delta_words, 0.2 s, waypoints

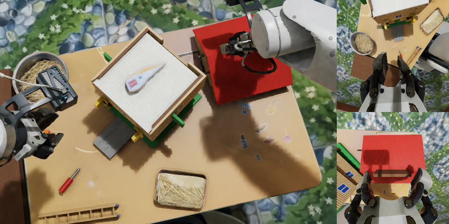R 172 850 374, -9 94 32, 96 0 27, 112. L -207 747 157, 33 91 26, 61 0 -80, 25. Camera 949, 0 97 25, 100 0 0

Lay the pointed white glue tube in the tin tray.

R up 40 near 10 tipaway 0 close 1 L right 30 away 20 tipaway 0 open 6
